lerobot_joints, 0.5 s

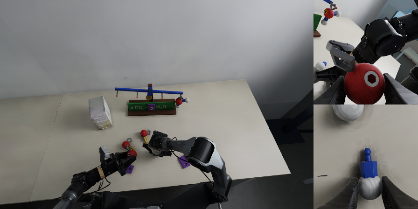R joints 54 115 -64 -9 43 85, 228 -33 21, 11 -4 -99, -42 -91 -1, 29. L joints -11 58 -5 68 -58 -78, 161 94 214, 45 -87 -18, -68 -47 57, 45. Camera -87 -25 983, 56 -3 -83, -9 -100 -3
{"right_j1.pos": 53.7, "right_j2.pos": 114.6, "right_j3.pos": -64.1, "right_j4.pos": -8.6, "right_j5.pos": 43.3, "right_j6.pos": 85.0, "right_grip.pos": 29, "left_j1.pos": -10.8, "left_j2.pos": 58.3, "left_j3.pos": -4.8, "left_j4.pos": 68.5, "left_j5.pos": -57.6, "left_j6.pos": -77.8, "left_grip.pos": 45}

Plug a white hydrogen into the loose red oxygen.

{"right_j1.pos": 53.6, "right_j2.pos": 110.8, "right_j3.pos": -65.5, "right_j4.pos": -9.2, "right_j5.pos": 46.9, "right_j6.pos": 80.1, "right_grip.pos": 0, "left_j1.pos": -10.5, "left_j2.pos": 60.1, "left_j3.pos": -6.3, "left_j4.pos": 63.3, "left_j5.pos": -53.1, "left_j6.pos": -77.2, "left_grip.pos": 0}
